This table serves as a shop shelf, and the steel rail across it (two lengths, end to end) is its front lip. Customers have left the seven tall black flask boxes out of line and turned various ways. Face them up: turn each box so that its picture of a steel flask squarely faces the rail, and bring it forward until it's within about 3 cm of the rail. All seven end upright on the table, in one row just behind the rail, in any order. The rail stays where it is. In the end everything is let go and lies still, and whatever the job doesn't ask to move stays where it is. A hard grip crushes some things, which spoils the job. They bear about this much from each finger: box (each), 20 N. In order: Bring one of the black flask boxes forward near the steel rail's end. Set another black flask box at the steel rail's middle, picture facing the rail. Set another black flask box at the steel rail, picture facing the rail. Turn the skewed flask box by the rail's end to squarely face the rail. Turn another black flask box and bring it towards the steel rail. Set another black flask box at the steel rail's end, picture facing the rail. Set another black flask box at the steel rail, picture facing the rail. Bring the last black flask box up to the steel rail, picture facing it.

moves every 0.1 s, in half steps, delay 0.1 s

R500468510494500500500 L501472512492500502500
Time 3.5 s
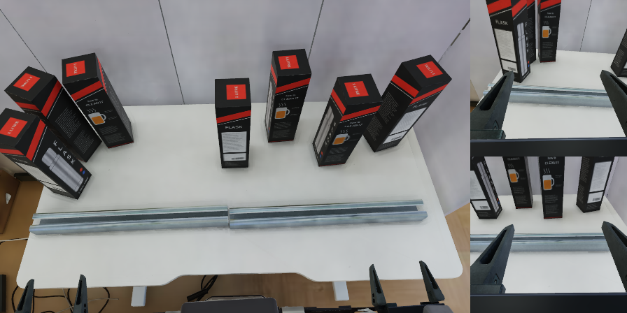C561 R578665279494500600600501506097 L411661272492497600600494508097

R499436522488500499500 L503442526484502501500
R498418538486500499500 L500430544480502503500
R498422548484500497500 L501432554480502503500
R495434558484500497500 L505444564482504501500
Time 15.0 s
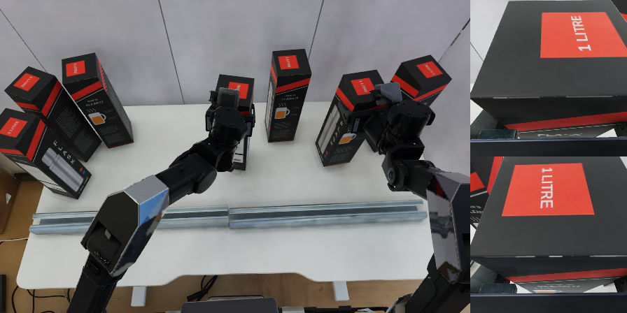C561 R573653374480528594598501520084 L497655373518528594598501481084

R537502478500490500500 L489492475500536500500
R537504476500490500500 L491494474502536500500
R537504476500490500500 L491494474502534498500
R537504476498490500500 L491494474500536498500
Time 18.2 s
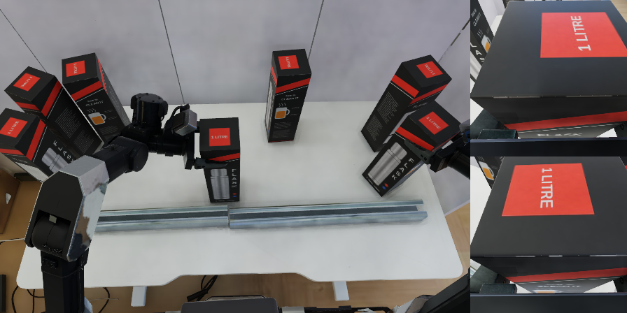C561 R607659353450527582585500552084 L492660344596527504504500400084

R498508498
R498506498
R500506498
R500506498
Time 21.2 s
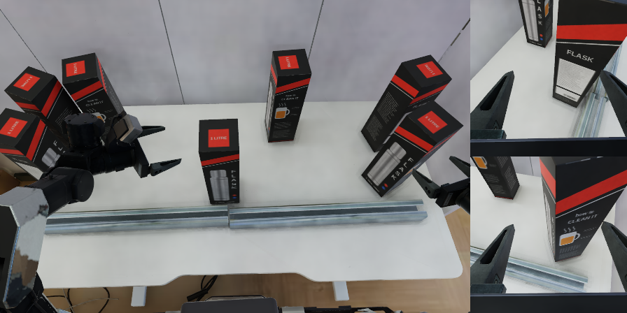C561 R606657330472535589596501529096 L460657345581534548551500414096

R449496487500516498500 L458496498498462504500
R442498491500516498500 L460496498498462504500
R438498497500516498500 L460494498500462502500
R434498503500512500500 L462496496500464500500
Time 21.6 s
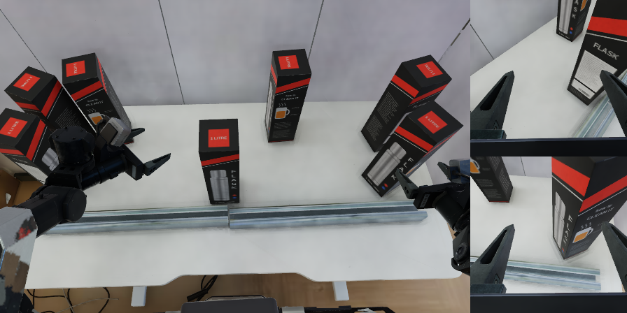C561 R598657329487537592599501514096 L450656346563537568574500432096

R433496509502510500500 L466498496500464500500
R437496515502508498500 L466498496498464502500
R437498519502504498500 L466498496498466502500
R441500525502502500500 L466496498500464500500
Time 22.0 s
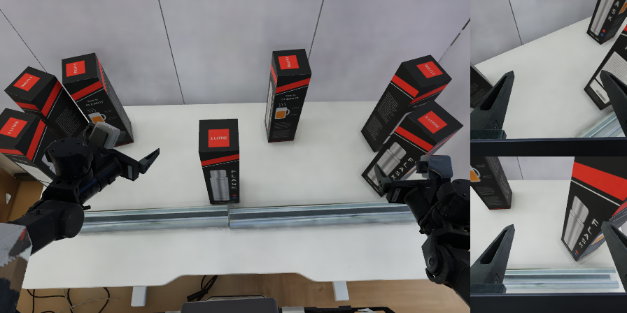C561 R587657331497537593600500503096 L442656346541538583590501456096

R443504529502502500500 L466498498500464500500
R444504531 L468498496500466500500
R444502533502500500500 L468496496500464500500
R450498538 L468498498500464500500
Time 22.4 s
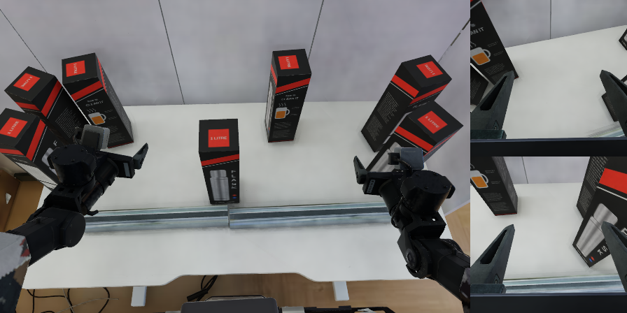C561 R577658337500536593600499500096 L433656347516539591598501483096

R450500538504498500500 L470498499500466500500
R452500540 L468500498500464500500
R452500540 L468500498500464500500
R454498540502498502500 L468500500500464500500
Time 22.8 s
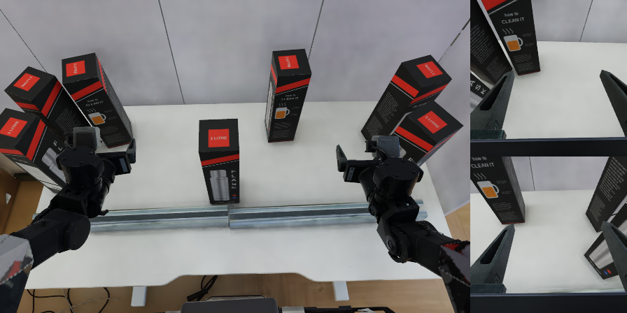C561 R569658344501534594600499499096 L425655346490538592599501511096

R456498540504496502500 L466502502500464500500
R458500542 L468504502500466502500
R458502542502496500500 L468502502500466502500
R456500542504496500500 L466502502500464500500
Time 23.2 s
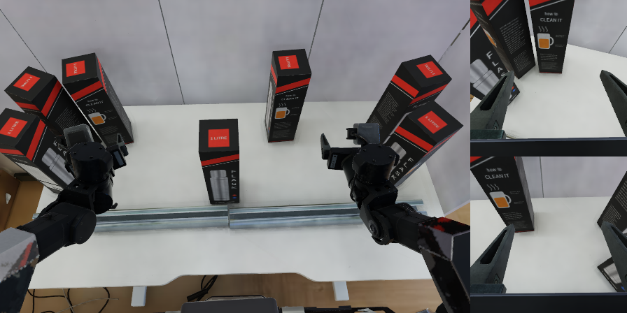C561 R561658352499533594600500501096 L417655346465537586593501538096

R458500542 L466502502500464500500
R458500544502496500500 L466504502502464502500
R458498544502496500500 L466504502502464502500
R460500542504496500500 L464506502500464504500
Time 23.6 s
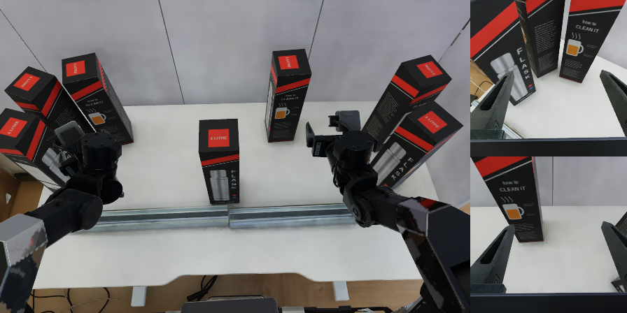C561 R553657361497531595600500503096 L408655345442536573578500562096

R458500540 L462504502502464504500
R458502542502496500500 L458504504502462504500
R456498542502494500500 L456506504502462504500
R460500538 L460506504502466506500
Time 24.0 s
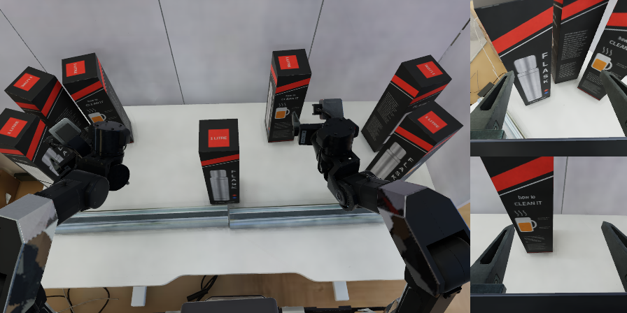C561 R546657369495529596600500506096 L401656345423533555559500581096

R466500530502498500500 L466506502500472506500
R471500525 L472504503500478504500
R483500513 L484502503500488502500
R485500511502498500500 L486502501500488502500
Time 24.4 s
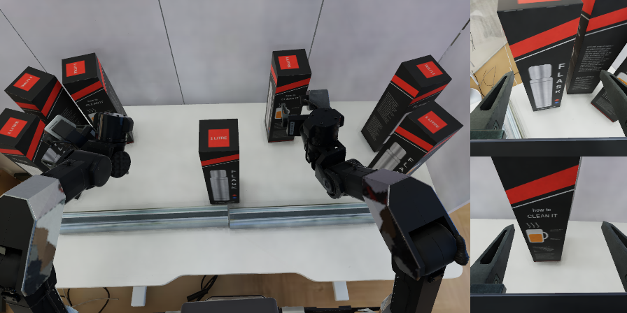C561 R540658375493528596600499507096 L394656345414530541543500590096

R485498511 L484500499500486504500
R483500511 L484502501498488504500
R485500511 L486504501500490502500
R486500509 L486502501500490502500
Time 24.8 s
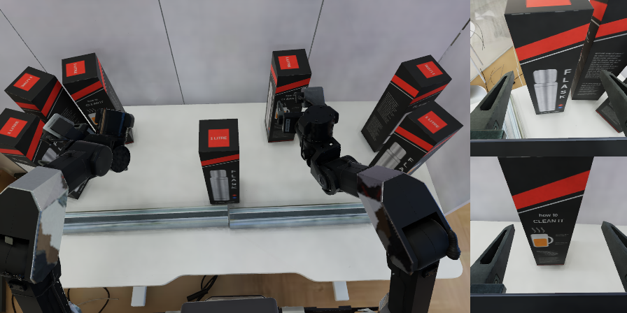C561 R538658377493527596600500508096 L392656345410528534535501594096

R486500509 L486502501500490504500
R486500509502498500500 L486502501500490504500
R492500506 L492502502
R496502502 L496502502
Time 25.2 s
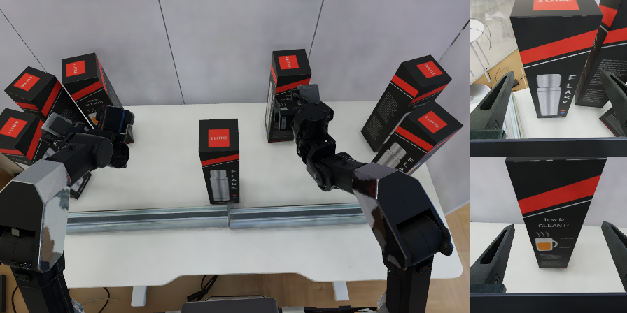C561 R536658379493527596600499508096 L390657345408526528529501596096

hold
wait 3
R499496514 L484506503500500498500
R501496528500498502500 L470512507500498496500
R500502548 L447514509
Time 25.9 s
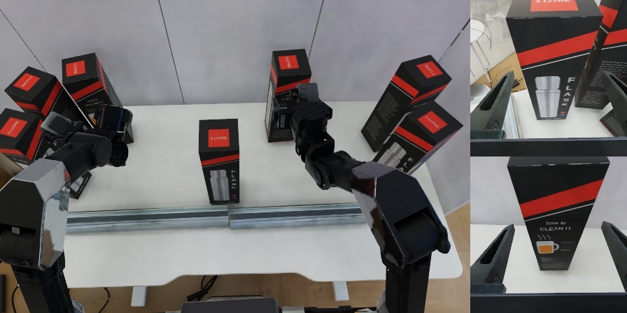C561 R535657381492526596600500509096 L388657346407526527529501596096

R503508558 L441508513
R499510556 L445504509
R500506534 L470502505
R501502526 L478502505
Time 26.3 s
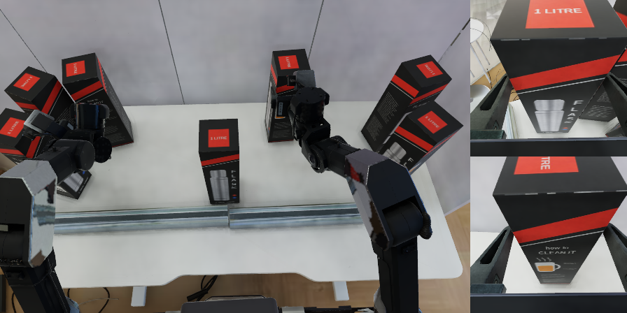C561 R534658390491526596600501509096 L378659348407527526527501596096

R501502526 L478502507
R501502528 L474502507500502500500
R501506524 L480502505
R501504520 L484504503
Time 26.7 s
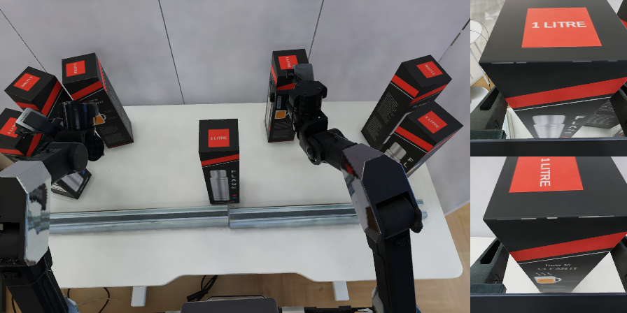C561 R534658395491526596600501509096 L373660350408527527528501596096

R501502516 L486502503
R501502516 L486502503
R501504516 L488502503
R503504514 L490504504
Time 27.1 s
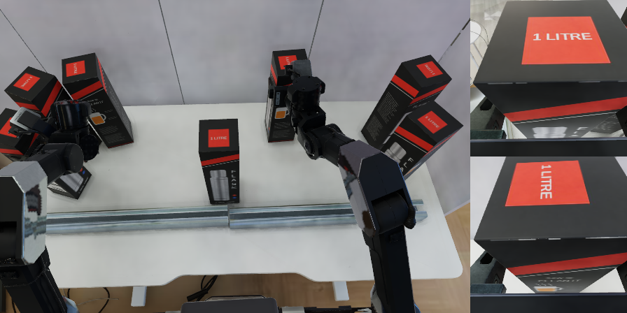C561 R533659398491526596600501509096 L371659351408527527528500596096

R504502508 L494504504
R504502504 L498504502
hold
hold
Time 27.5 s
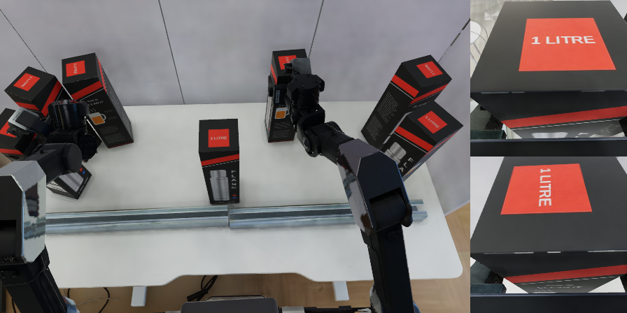C561 R533659400491526596600501509096 L369660351408527527528500596096

hold
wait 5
R500500500498500500494 L500500500500500500494
R500500500500500500494 L500500500500500500494
R500498500500500500488 L500500500500500500488
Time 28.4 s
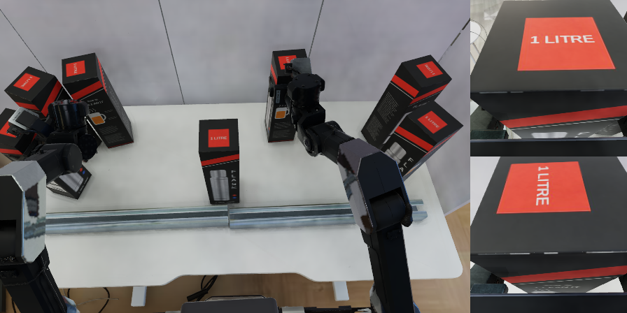C561 R534659400491527596600500509092 L370660351408527527528500596093

R500498500500500500488 L500500500500500500488
R500500500500500500488 L500500500502500500488
R500502500500500500488 L500500500502500500494
R500500500500500500494 L500500500500500500494
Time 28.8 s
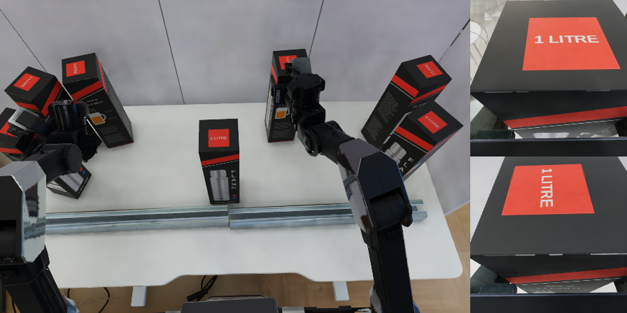C561 R533659400491526596600501509084 L369660351408527527528500596087

R500500500500500500494 L500500500500500500494
R500472500500500500494 L500472500500500500504
R500444500500500500504 L500444500
R500450500 L500450500
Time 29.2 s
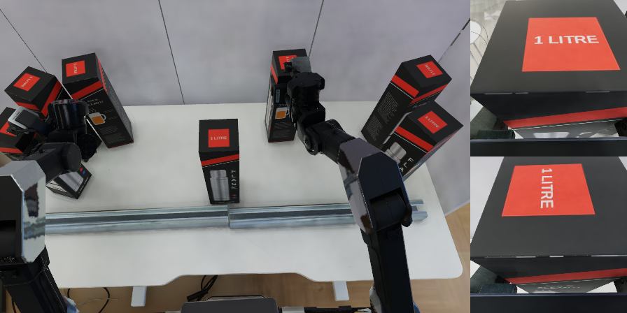C561 R533659400491529595600500509084 L370660351408529527529503596087

R500454500508500502500 L498458500510498502500
R500456502512500505500 L498468498510498502500
R500456502512500505500 L498472498508498502500
R498456502512500505500 L498472498508498502500
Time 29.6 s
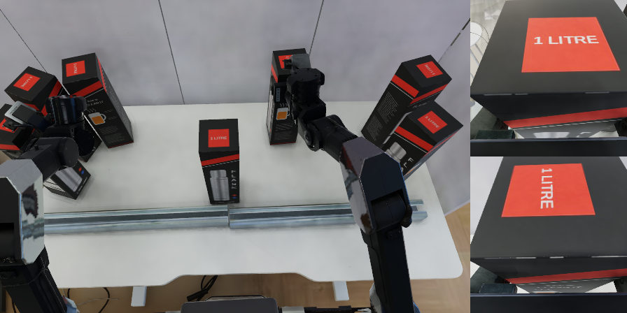C561 R534659399492532594600499509084 L370657352408529527530504595087

R498456502512500505500 L498472498508498502500
R500460502510500504500 L498476498508498502500
R500468500508500502500 L500486498
R500480500 L500494500
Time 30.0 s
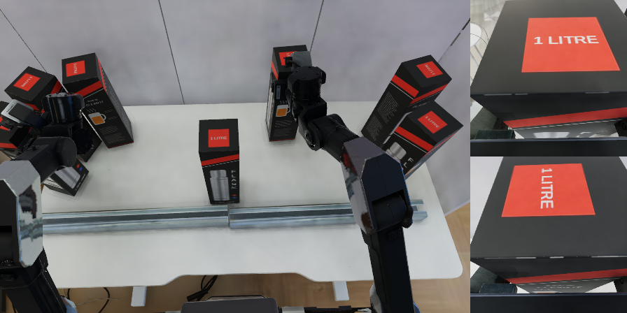C561 R533655400491529595600500509084 L370654351408528528529501596087

R500494500
hold
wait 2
R493502482498484500500 L530500493498512500500
R486500463498470498500 L559500487498524500500
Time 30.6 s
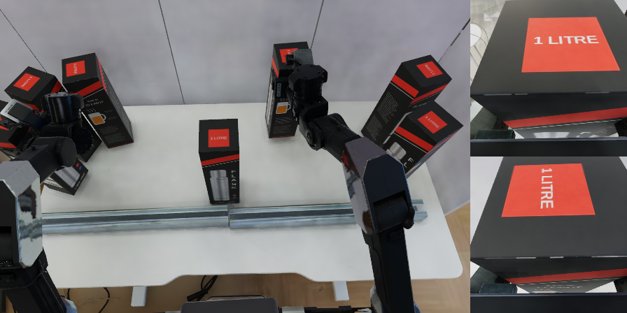C561 R533654399489528595599500512084 L370654351408527528530501595087

R495498470500480500500 L551498490500520500500
R498492468502480500500 L552496493502522500500
R490498459500470500500 L563500491502526500500
R495502470498480500500 L550502492500520498500
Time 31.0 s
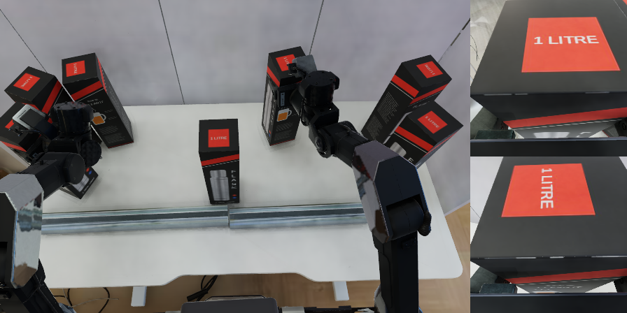C561 R530653393471528592595500530084 L380653349413527541544502590087

R497500470500480500500 L552498497502522498500
R490498461500470500500 L560498495500526500500
R488500451498464500500 L580500494500532500500
R490498451500464500500 L582498498502534498500
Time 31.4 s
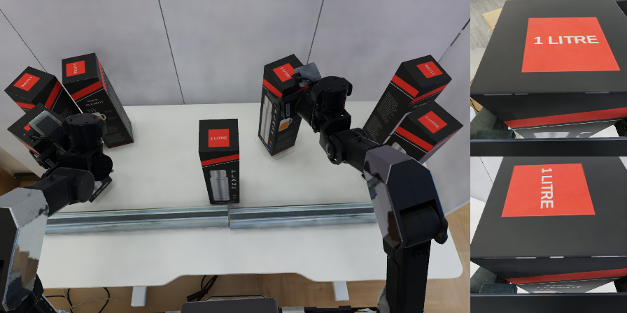C561 R528654385453529584587500549084 L391653348421527555558502582087

R492500454500466502500 L580500498502532498500
R490502453498466500500 L578500498502532500500
R488504451498464500500 L580500500500534500500
R488506449498464500500 L580500500500532498500
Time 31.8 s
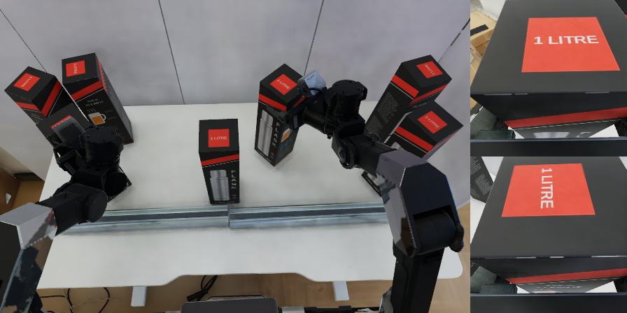C561 R525653375432527568571500570084 L406653348435527571574502567087

R490508451498466500500 L580500500502532498500
R488510451496464500500 L582502500502534498500
R486512449496464500500 L582504498500532498500
R486510449494464500500 L582502498500532500500
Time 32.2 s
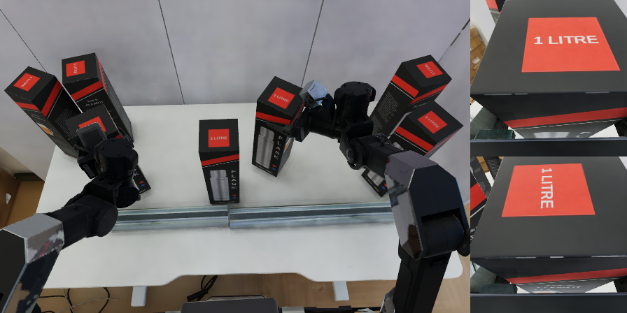C561 R522653365417527549550500586084 L421654348452528583587502549087

R493506470496480500500 L552500499502522498500
R493506470496480500500 L550502496502520498500
R488508457498468500500 L564504497502526498500
R492510468494478502500 L554502499502522498500
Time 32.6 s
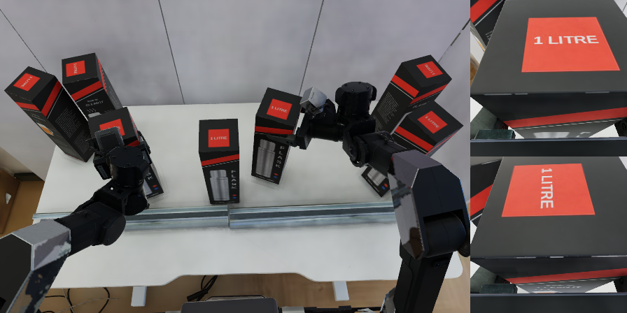C561 R520653358409527532533499594084 L432654347466528590594502535087

R491514470494480500500 L556502497502520498500
R486518455494470498500 L564508493500524500500
R488516463490476500500 L558508495500522498500
R489514469492480502500 L552508495500520498500
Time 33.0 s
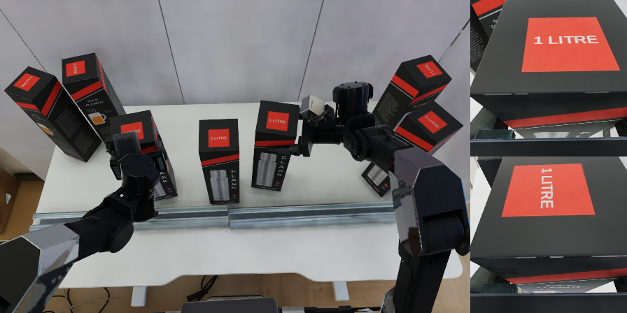C561 R518654351405528516517498599084 L444655346480527594598501521087

R488514465494478502500 L548508494500518500500
R488516465490478500500 L550508494500518498500
R487514471490482500500 L544506494500516498500
R491510478490486502500 L534506496500512500500
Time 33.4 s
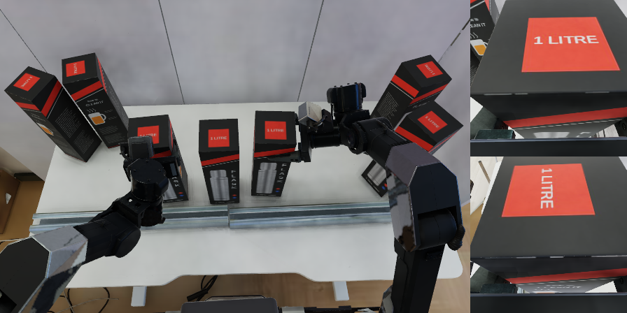C561 R517655345404528504503498600084 L452656345490528595599501510087

R493510480492488502500 L530504495502512500500
R493510482490492502500 L524504497502510498500
R495516488490494502500 L516510499
R496520490492496502500 L510514500
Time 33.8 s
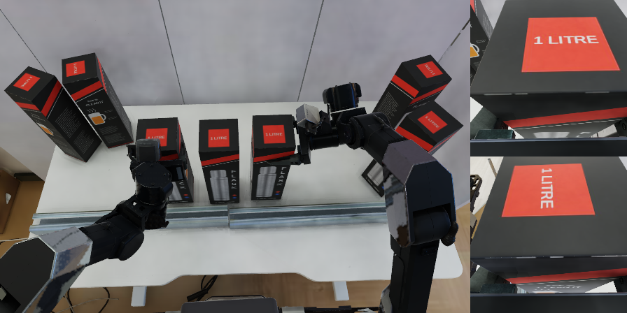C561 R516656343404529499498498600084 L456656344495527596600501505087

R496524492490498502500 L508518500
R496524490490498502500 L506518500
R498522490490498502500 L508514500
R498516490490498502500 L508508500
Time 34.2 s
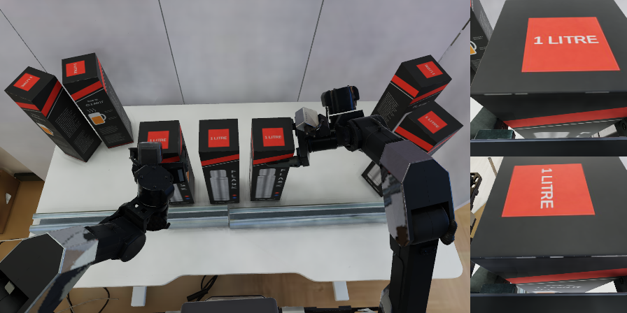C561 R516658343404528498498497600084 L456659344495527596600501505087

R498510492490498502500 L508502500
R498508492492498502500 L506500500
R498508492492498502500 L506500500
R498508492490498502500 L506500500
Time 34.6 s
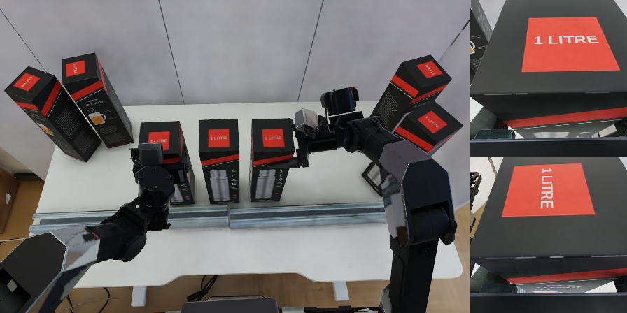C561 R516659343404528499498497600084 L456660344496527596600501504087

R498508492490498502500 L504502500
R498508492492498502500
R498506496
R498506496
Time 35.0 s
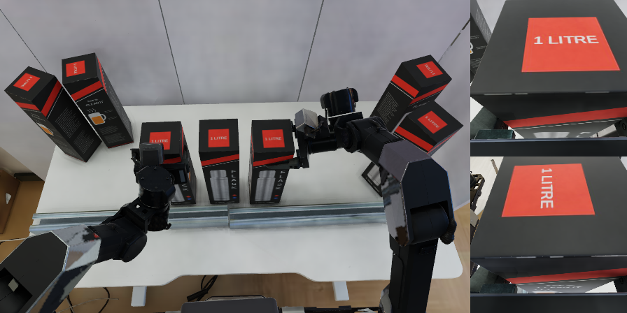C561 R515659342404527497497499600084 L457660344496527596600501504087

R498506498
R498506498
R500504498
R500504498
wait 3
R500502500500500498514 L500500500498500500514
R500502500500500498514 L500500500498500500511
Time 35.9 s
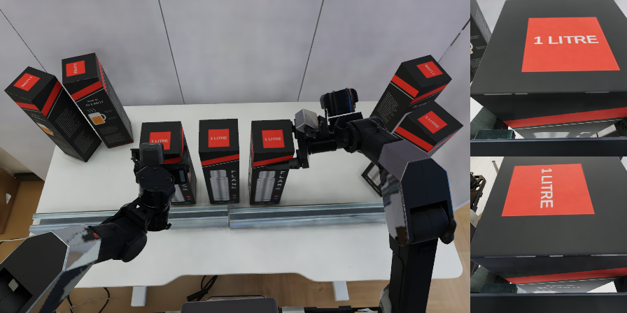C561 R515659342404527496496500600086 L457659344496527596600501504088

R502502504502500498508 L498504498498500502507
R502502504 L498516498496500504500
R502504504 L498514498
R502504502 L498512498
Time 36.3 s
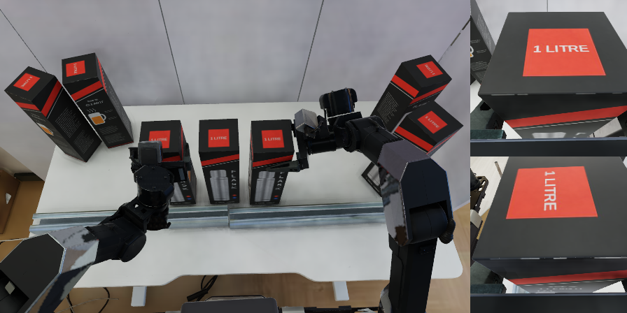C561 R515659341404527496496501600096 L457657344497525597600499504096

R518500507500502500500 L499506488498498502500
R534498510500504500500 L497502478498496502500
R556496511 L502496454
R568492507 L503490436
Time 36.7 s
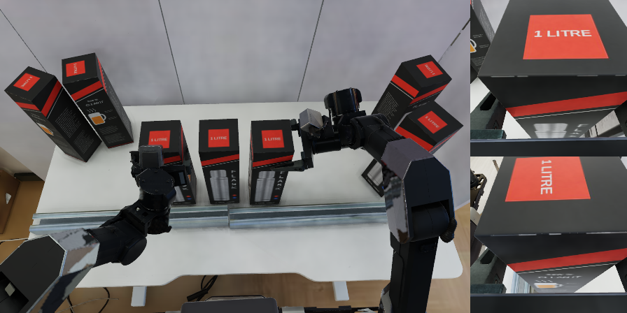C561 R519659342404527497496500600096 L456659341494527596600501506096

R576492508 L504488424
R576492508 L502490422
R548494508 L502492450
R534494508496516494500 L485496477500512500500
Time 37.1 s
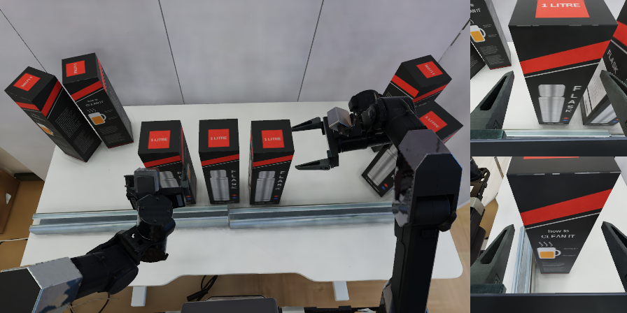C561 R533658343404527497497500600096 L457657328494527596600501506096

R530490501501526486500 L465500488500518500500
R538478494505532484500 L442498491500514500500
R544478496505534486500 L438494495500512498500
R542488498502536490500 L436494499500510498500
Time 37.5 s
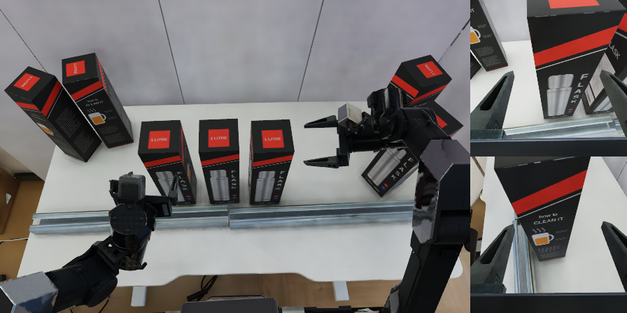C561 R539656344408536514516501599096 L451658325507528596600501493096

R540492498500538492500 L434494503500508500500
R538492496500538494500 L434496507500508500500
R538490496500538494500 L435496509502508500500
R536494496500536496500 L435496513502506500500
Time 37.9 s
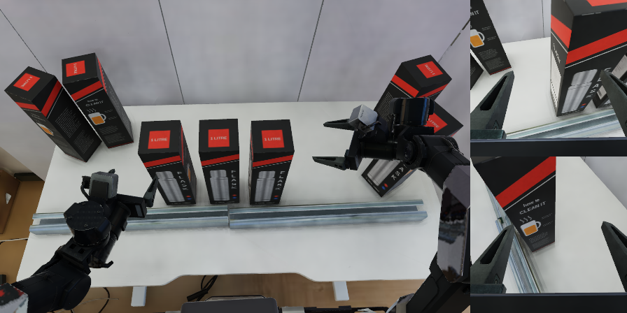C561 R547655345417541538542501591096 L440657326517529594598500482096

R532494496500536498500 L435496515500504500500
R532494496500538498500 L435498517500502500500
R530494495502538498500 L437498519500504500500
R528494495502538498500 L439496521502504500500
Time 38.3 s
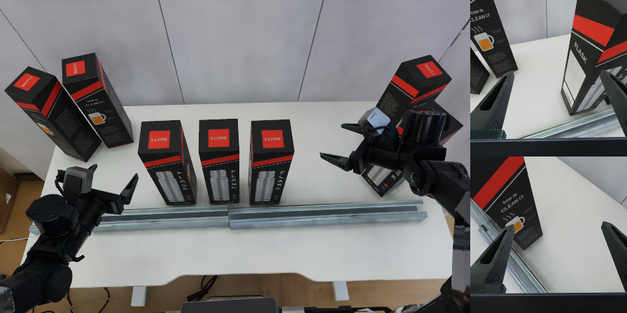C561 R554655346432544559566501575096 L430657329524529593597500475096

R526496495502536500500 L439500523500502500500
R524496493502536500500 L441500525500502500500
R524498493502536500500 L441500527500502500500
R522496493502536500500 L441502527
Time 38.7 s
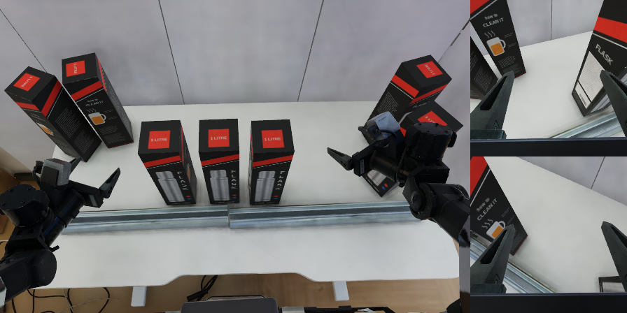C561 R561654346452544576585500553096 L420656333528528592595500470096

R522498495502536500500 L443502527500502500500
R520498493504534500500 L445500529
R520498493504534500500 L443500529500500500500
R520498493504536500500 L447500529500502500500
